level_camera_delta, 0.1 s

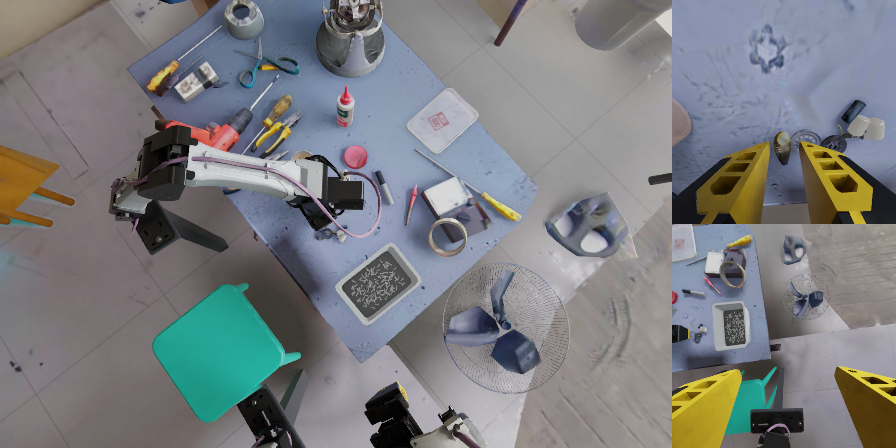R 123 599 -187, 39 88 26, 56 0 -83, 94. L -45 884 202, 0 100 0, 55 0 -83, 30. Camera 903, 0 98 20, 100 0 0

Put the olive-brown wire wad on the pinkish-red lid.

R500500500 L497517502500500504501
